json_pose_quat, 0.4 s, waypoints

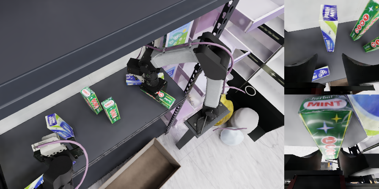R 209 -265 37, -13 -11 -99, 26 -96 7, 47. L 231 204 128, 93 -18 -32, -20 -98 -3, 77. Camera -60 40 795, 38 -27 -88, -58 -81 0
{"right": {"position": [0.209, -0.265, 0.037], "rotation": [0.046, 0.988, 0.129, -0.072], "gripper": 0.047}, "left": {"position": [0.231, 0.204, 0.128], "rotation": [0.048, 0.807, -0.091, 0.581], "gripper": 0.077}}

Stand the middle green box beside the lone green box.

{"right": {"position": [0.258, -0.234, 0.085], "rotation": [0.005, 0.991, 0.133, 0.013], "gripper": 0.003}, "left": {"position": [0.230, 0.204, 0.128], "rotation": [0.048, 0.807, -0.094, 0.581], "gripper": 0.078}}
